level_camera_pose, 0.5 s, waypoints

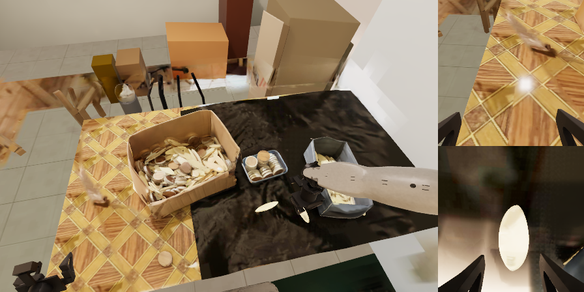R 347 859 292, 9 97 -23, 95 -1 32, 52. L -515 774 95, -25 47 85, 96 1 27, 89. Base. Head -11 55. Camera 886, 1 82 57, 100 -1 0
R587715323509597477595499532052 L371694274475547585596501527089 B500500500 E500500

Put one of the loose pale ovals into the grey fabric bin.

R587717322509597476595499532053
